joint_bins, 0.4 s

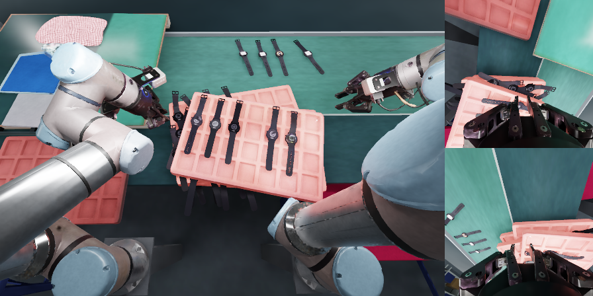R joints 48 -87 111 -102 -61 -126, 494 -401 189, 19 48 -85, -98 18 -11, 38. L joints 62 -101 129 -138 -97 48, 439 182 192, 23 -28 -93, 95 26 16, 22. Camera 73 1 759, 40 -1 -91, -1 -100 1

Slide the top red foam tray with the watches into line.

136 140 120 130 114 113 84 127 141 120 140 127 150 27
